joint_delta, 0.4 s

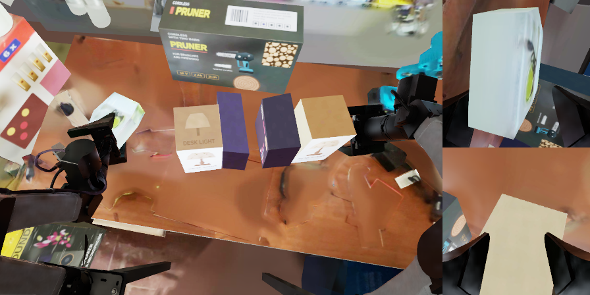R joints -9 117 89 -45 -20 69, 445 -293 73, 32 29 -90, -90 -20 -39, 69. L joints -4 98 22 52 -20 -98, 398 312 51, 87 29 -40, 39 11 92, 87. Camera 115 -19 708, 37 4 -93, 11 -99 0

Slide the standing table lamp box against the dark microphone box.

R557489435559523565501 L461265530083509475499
